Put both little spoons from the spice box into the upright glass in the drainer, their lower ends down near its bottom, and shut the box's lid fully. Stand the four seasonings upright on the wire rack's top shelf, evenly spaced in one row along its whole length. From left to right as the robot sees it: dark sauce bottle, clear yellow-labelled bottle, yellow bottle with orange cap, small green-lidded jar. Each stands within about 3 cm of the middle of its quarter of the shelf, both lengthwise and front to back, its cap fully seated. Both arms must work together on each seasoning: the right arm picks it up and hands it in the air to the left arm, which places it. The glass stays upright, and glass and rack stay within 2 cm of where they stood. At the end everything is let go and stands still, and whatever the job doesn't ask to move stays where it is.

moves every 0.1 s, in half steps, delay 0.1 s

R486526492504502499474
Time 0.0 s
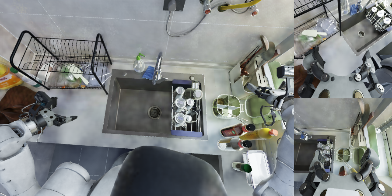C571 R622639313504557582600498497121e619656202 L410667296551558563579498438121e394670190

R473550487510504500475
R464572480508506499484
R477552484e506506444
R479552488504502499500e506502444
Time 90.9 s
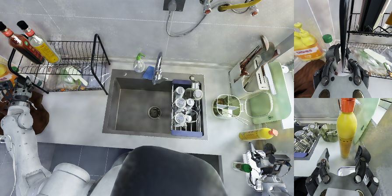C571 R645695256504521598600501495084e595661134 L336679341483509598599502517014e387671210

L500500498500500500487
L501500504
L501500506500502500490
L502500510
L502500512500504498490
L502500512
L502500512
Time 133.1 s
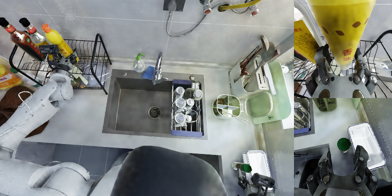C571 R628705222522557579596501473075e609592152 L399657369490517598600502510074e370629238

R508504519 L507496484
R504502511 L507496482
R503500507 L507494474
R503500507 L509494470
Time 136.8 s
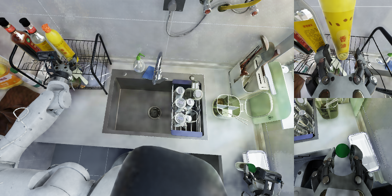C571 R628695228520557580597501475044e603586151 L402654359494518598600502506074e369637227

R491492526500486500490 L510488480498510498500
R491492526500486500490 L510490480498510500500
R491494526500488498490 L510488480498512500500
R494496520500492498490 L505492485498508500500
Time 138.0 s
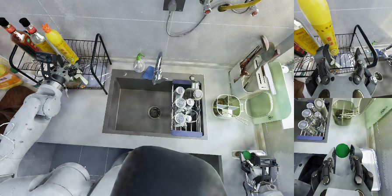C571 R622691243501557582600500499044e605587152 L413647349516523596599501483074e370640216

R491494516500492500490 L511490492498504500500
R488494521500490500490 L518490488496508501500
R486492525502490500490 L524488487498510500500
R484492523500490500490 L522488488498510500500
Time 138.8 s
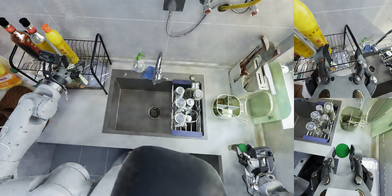C571 R616687252490557581599500512044e607589153 L421644344528527592596500471074e370641215

R486492521500492500490 L522486490498508502500
R484492521500492500490e507514495 L524488489498510500500
R482492522500490500490e507516495 L526490489498510500500
R480488524502490500490 L524490489498510500500
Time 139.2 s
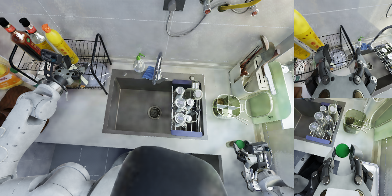C571 R613686256485558580598500518044e609591154 L426642342534529590594500465074e370640216

R482488524502492500490 L528490489498510502500
R480490522502492502490 L526490489500510502500
R480490522502490502490 L526490489500510502500
R482490522500492500490 L522490490498510500500
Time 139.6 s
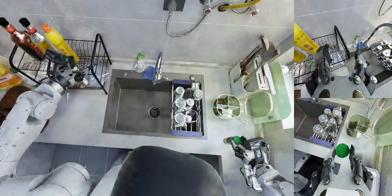C571 R609684260480557580597500524044e610593154 L431641340540531587591501458074e370640217

R482490522500492500490 L526492489498510500500
R479490520500492500490 L526494489498510502500
R477492519500492500490 L528496489498510502500
R477490521500492500490 L526494489500510502500e502506510
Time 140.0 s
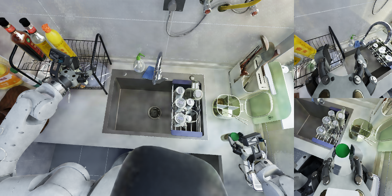C571 R606682264476557578596500529044e612595155 L437640338545532583588500452074e370639218

R475492519500492502490 L526496489500510502500e502508510
R475490519502492502490 L526498489498510500500
R477492519500492500490 L526498489498510500500
R477492519500494500490 L527498491498510502500
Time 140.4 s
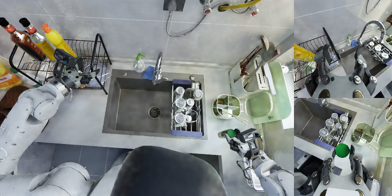C571 R601680268472557577594500534044e614597156 L442639335551533579584500446074e370640220

R477490519500494502490 L526502489498510502500
R477490517500494500490 L528504489498510502500
R475490517500492500490 L528504489498510500500
R475490517500492502490 L528504489498512500500
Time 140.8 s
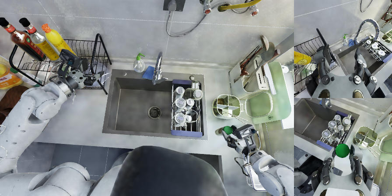C571 R597678271469558576592500538044e615599157 L448640333556535575580500440074e369638222

R475490519500494502490 L526504489500512502500
R477490519502494500490 L525504491500510502500
R475490519502494500490 L525504491498510500500
R477492517500494500490 L526504489498510500500
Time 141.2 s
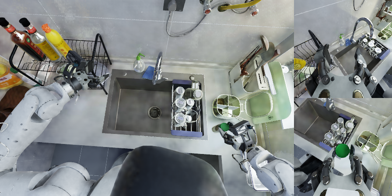C571 R592676274465557574590500543044e617602158 L453641331561536570575500434074e369637224

R474490515500494502490 L525504491500508502500
R474488515500494502490 L524506489500510502500
R474488515500494500490e513530506 L528508487498512502500
R475488517502494500490e513532506 L526510489498510500500
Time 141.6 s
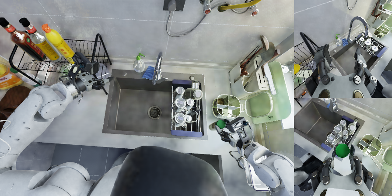C571 R588675277462558572589500546044e619606160 L459642329566537566571501429074e369635226

R473486519502494502490 L525510491498510500500
R475488517500494502490 L524512489498510502500
R475488517500494502490 L523510492498508502500
R477488517 L525510491498508500500
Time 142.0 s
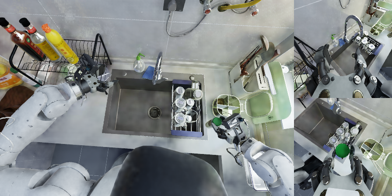C571 R583672280459558571586500550044e622611162 L464644326570538561565500424074e369634228

R486492511 L515508493500506500500
R483492509502496502490 L515510493500506502500
R478492512500494500490 L519512492498508502500
R474488515 L524512487498510502500
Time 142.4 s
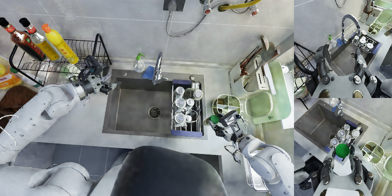C571 R579671282457558570585500552044e623616163 L468645325573538557562500421074e369632231

R475486517502496502490 L522512490498510500500
R474486515502494502490 L522514490498510500500
R474488515500494502490 L523514492498508502500
R474486515500496502490 L519514494500508502500
